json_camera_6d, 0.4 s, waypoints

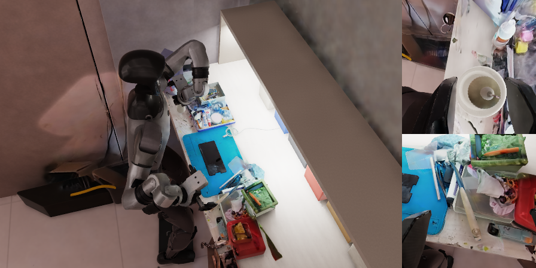R 23 191 1179, 72 7 70, 46 70 -55, 81. L -87 -139 1540, -25 7 97, 91 -33 25, 37. Camera 1196, 0 -62 -78
{"right": {"position": [0.023, 0.191, 1.179], "rotation": [0.526, -0.710, -0.467, 0.460, 0.700, -0.546], "gripper": 0.081}, "left": {"position": [-0.087, -0.139, 1.540], "rotation": [-0.334, -0.942, -0.021, 0.910, -0.328, 0.253], "gripper": 0.037}}

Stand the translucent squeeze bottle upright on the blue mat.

{"right": {"position": [0.023, 0.191, 1.179], "rotation": [0.526, -0.710, -0.467, 0.460, 0.700, -0.547], "gripper": 0.081}, "left": {"position": [-0.066, -0.120, 1.509], "rotation": [-0.574, -0.817, -0.066, 0.721, -0.542, 0.432], "gripper": 0.026}}
